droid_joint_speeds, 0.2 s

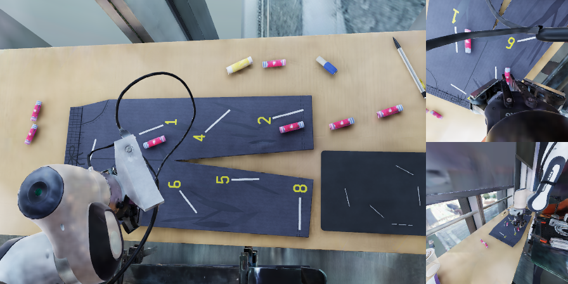R joints 9 24 5 -139 -7 163 -100, 465 125 28, 0 0 -100, -86 -50 0, 13. Camera 454 -191 850, 17 18 -97, 5 -98 -17

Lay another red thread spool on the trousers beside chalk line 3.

[0.01, 0.00, -0.01, 0.00, 0.01, 0.00, -0.01, 1.00]
